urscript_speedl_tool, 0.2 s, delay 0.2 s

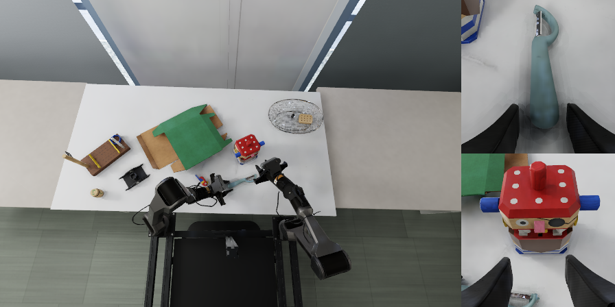R 172 935 263, -39 65 65, 87 2 50, 46. L 21 1094 191, 76 57 30, 36 1 -93, 42. Camera 1108, 3 95 32, 100 -3 0

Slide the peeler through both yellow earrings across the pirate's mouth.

speedl(in_tool([0.000, 0.000, 0.000, 0.00, 0.00, 0.00]), a=5) # right
rq_move(141) # right
speedl(in_tool([0.001, 0.002, 0.001, -0.02, 0.01, 0.00]), a=5) # left
rq_move(255) # left
